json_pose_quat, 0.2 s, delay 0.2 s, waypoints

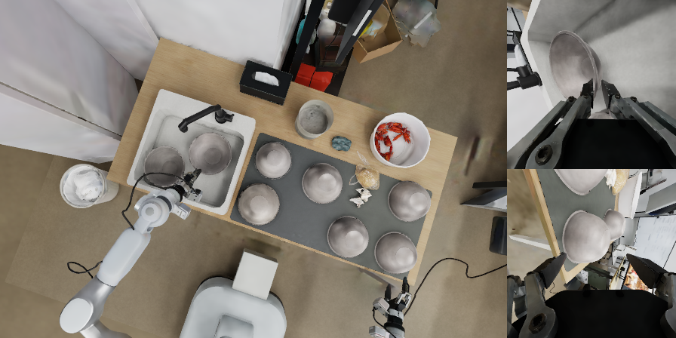R 492 -504 108, 83 -11 -54, 54 -6 84, 101. L 670 370 93, 59 -18 -79, -76 22 -62, 18. Camera 649 139 1324, 8 2 -100, 29 -96 1
{"right": {"position": [0.492, -0.504, 0.108], "rotation": [0.361, 0.659, 0.581, 0.313], "gripper": 0.101}, "left": {"position": [0.670, 0.370, 0.093], "rotation": [0.192, -0.567, 0.757, -0.263], "gripper": 0.018}}

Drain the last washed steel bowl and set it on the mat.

{"right": {"rotation": [0.360, 0.659, 0.580, 0.316]}, "left": {"position": [0.670, 0.372, 0.093], "rotation": [0.194, -0.566, 0.757, -0.261], "gripper": 0.000}}
